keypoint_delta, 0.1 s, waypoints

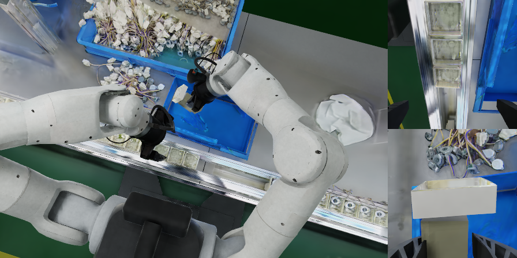R -3 911 333, -51 86 1, 39 22 89, 32. L -70 843 170, 39 92 -12, 30 0 95, 79. Camera 1114, 1 97 25, 100 -1 0

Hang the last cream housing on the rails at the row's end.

R558489479474473500449469479 L499500501503500504502500495
